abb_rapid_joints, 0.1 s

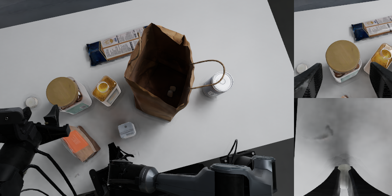R joints 90 126 -87 4 51 -29, 117 124 25, -2 12 -99, 99 15 0, 8. L joints -14 65 -65 0 51 0, 314 238 296, 69 -13 -71, -19 -98 0, 60. Camera 204 15 791, 16 -6 -99, -25 -97 2
T_ROB_R: MoveAbsJ [89.6,126.4,-86.8,4.0,50.6,-28.9], vmax, fine, tool0;
T_ROB_R: g_MoveTo 7.9;
T_ROB_L: MoveAbsJ [-14.3,65.4,-65.5,-0.2,50.8,0.0], vmax, fine, tool0;
T_ROB_L: g_MoveTo 59.7;

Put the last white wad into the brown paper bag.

T_ROB_R: MoveAbsJ [85.8,118.6,-89.0,4.1,57.8,-31.2], vmax, fine, tool0;
T_ROB_R: g_MoveTo 0.0;
T_ROB_L: g_MoveTo 60.3;
